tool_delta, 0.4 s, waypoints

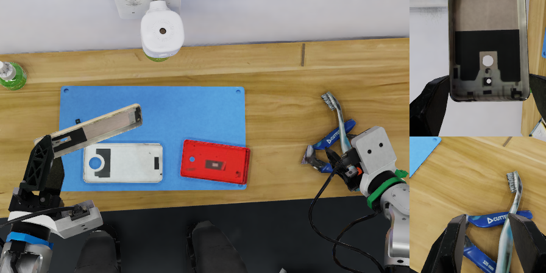R 279 791 128, -35 66 67, 87 -3 49, 40. L -169 685 96, 14 21 97, -3 98 -21, 71. Camera 864, 6 98 18, 100 -6 0

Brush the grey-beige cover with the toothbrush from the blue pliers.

R469522498484504521499 L514482492533495523458
